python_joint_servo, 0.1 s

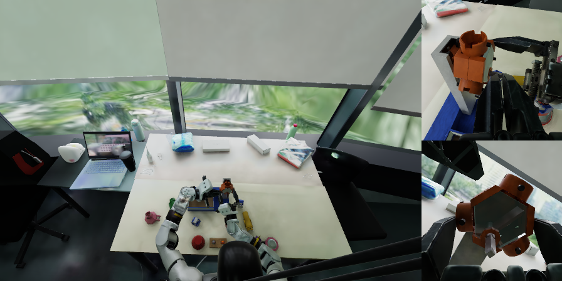R joints -45 -17 49 8 4 15 -41, 406 9 159, 95 19 23, 5 -86 50, 67. L joints -67 50 -35 24 -47 24 -58, 381 47 196, 29 -89 -34, -95 -31 -2, 0. Camera -73 66 1016, 70 4 -71, 6 -100 0
right.servo_j([-0.780, -0.296, 0.856, 0.131, 0.077, 0.254, -0.721])
right.gripper.move(0.067)
left.servo_j([-1.167, 0.875, -0.606, 0.420, -0.821, 0.425, -1.004])
left.gripper.move(0.000)

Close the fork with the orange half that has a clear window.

right.servo_j([-0.780, -0.296, 0.856, 0.129, 0.077, 0.255, -0.721])
right.gripper.move(0.026)
left.servo_j([-1.188, 0.819, -0.623, 0.461, -0.800, 0.418, -0.983])
